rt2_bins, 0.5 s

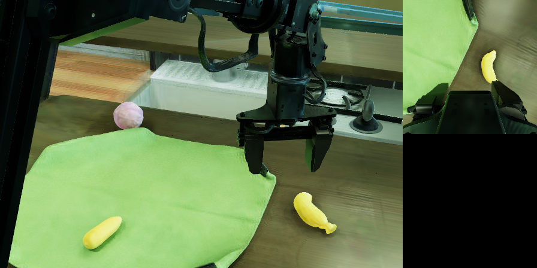R 366 -104 79, 2 1 -100, 43 -90 0, 55. Camera -151 -199 404, 82 29 -49, 34 -94 0

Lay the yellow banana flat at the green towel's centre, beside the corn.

0 137 113 116 128 129 154 0
